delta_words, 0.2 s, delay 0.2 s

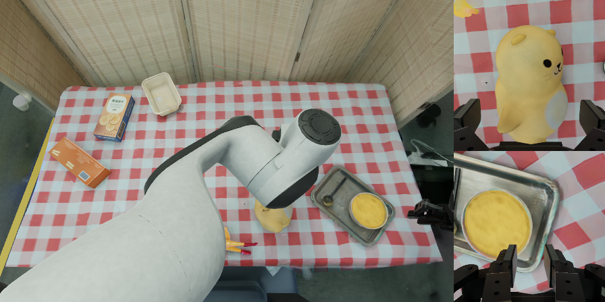R 514 693 85, -17 98 9, 86 19 -48, 25. L 137 663 180, 0 100 0, 100 0 -8, 85. Camera 864, -2 92 38, 100 2 0

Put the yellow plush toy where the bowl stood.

R right 0 L up 10 near 1 tipaway 0
